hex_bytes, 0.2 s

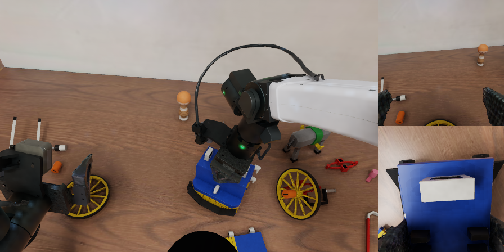R 97 477 336, -20 97 11, 48 1 87, 65. L -226 379 282, 11 13 99, 99 8 -12, 92. Camera 567, 2 71 70, 100 -3 0

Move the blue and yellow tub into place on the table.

7FF7FF800800800800800800800800800800800019
